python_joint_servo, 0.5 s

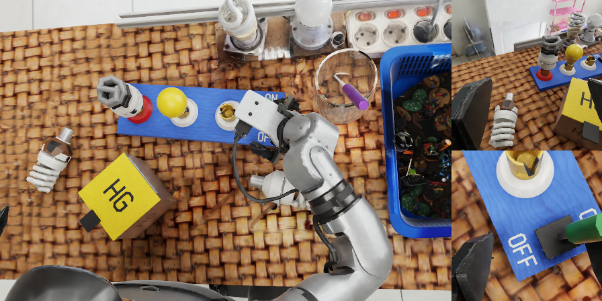R joints -41 -45 25 -8 13 58 53, 311 -115 42, 26 49 -83, 88 -47 0, 73. L joints 14 45 96 -45 -39 82 -78, 161 275 242, 88 -39 -27, -39 -92 5, 80. Camera 145 -202 853, 15 19 -97, 4 -98 -18
right.servo_j([-0.718, -0.783, 0.439, -0.132, 0.220, 1.005, 0.927])
right.gripper.move(0.073)
left.servo_j([0.236, 0.787, 1.668, -0.783, -0.688, 1.425, -1.359])
left.gripper.move(0.080)

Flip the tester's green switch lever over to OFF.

right.servo_j([-0.662, -0.799, 0.398, -0.271, 0.249, 1.072, 0.908])
right.gripper.move(0.072)
